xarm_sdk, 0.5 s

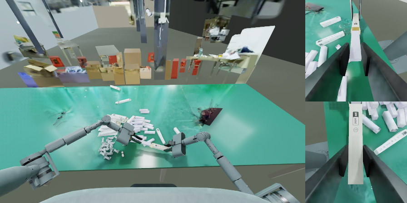R 418 -100 89, 13 60 -79, 98 -21 0, 28. L 462 106 128, -16 -78 -61, -98 20 0, 23. Base. Camera 71 1 880, 76 0 -65, 0 -100 -1
right.set_servo_cartesian([417.8, -100.4, 89.4, -179.9, -37.5, 77.6])
right.set_gripper_position(275)
left.set_servo_cartesian([462.0, 106.4, 128.1, -179.7, -52.7, -101.7])
left.set_gripper_position(226)
base.move(0.0, 0.0, 0.0)

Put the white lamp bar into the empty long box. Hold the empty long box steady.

right.set_servo_cartesian([417.8, -100.4, 89.3, -179.7, -37.5, 77.4])
right.set_gripper_position(255)
left.set_servo_cartesian([458.9, 95.5, 123.4, -179.8, -52.6, -101.5])
left.set_gripper_position(205)
